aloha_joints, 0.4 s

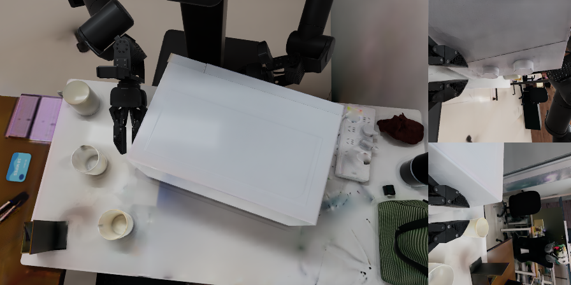R joints 18 -23 28 -139 -28 32 -37, 417 -80 189, 92 16 -36, 13 -99 -10, 25. L joints 48 23 5 -110 -4 -30 -59, 144 96 80, 25 -91 -32, -97 -23 -12, 24. Camera 561 173 915, -27 -5 -96, -20 98 0
[0.841, 0.407, 0.085, -1.928, -0.061, -0.530, -1.037, 0.23, 0.314, -0.406, 0.486, -2.425, -0.483, 0.553, -0.651, 0.23]

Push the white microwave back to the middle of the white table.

[0.831, 0.385, 0.102, -1.956, -0.044, -0.523, -1.003, 0.26, 0.273, -0.400, 0.500, -2.433, -0.528, 0.575, -0.624, 0.26]
